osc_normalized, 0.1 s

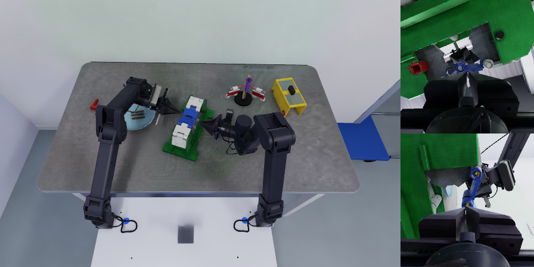R 385 -64 113, 35 94 -1, 7 -1 100, 0. L 434 40 126, -25 -94 -22, 88 -31 36, 0. Camera -166 -34 928, 52 -2 -85, -1 -100 2

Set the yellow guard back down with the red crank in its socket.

[-0.009, -0.020, 0.002, -0.005, 0.008, 0.000, 1.00, 0.006, 0.014, 0.002, 0.000, 0.000, 0.000, 1.00]
